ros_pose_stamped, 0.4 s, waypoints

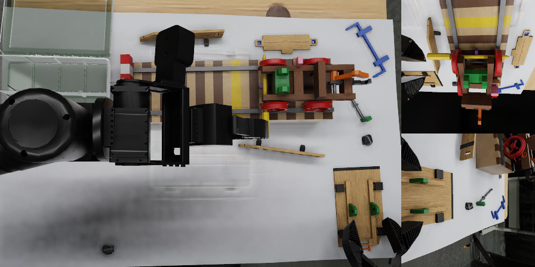R 163 -395 30, 86 3 -50, 3 -100 -1, 68. L 336 -143 146, 0 -78 -62, -1 -62 78, 21. Camera 295 -1 699, 7 -10 -99, -1 -100 9
right_pose: {position: {x: 0.1629, y: -0.3954, z: 0.0305}, orientation: {x: -0.867, y: -0.012, z: -0.498, w: 0.011}}
right_gripper: {position: 0.0678}
left_pose: {position: {x: 0.3356, y: -0.1429, z: 0.1459}, orientation: {x: 0.901, y: -0.002, z: 0.001, w: 0.433}}
left_gripper: {position: 0.0211}

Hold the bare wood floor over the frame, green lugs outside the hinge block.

right_pose: {position: {x: 0.1769, y: -0.3935, z: 0.0229}, orientation: {x: -0.866, y: -0.012, z: -0.499, w: 0.013}}
right_gripper: {position: 0.0673}
left_pose: {position: {x: 0.3357, y: -0.1430, z: 0.1459}, orientation: {x: 0.902, y: -0.002, z: 0.001, w: 0.432}}
left_gripper: {position: 0.0219}
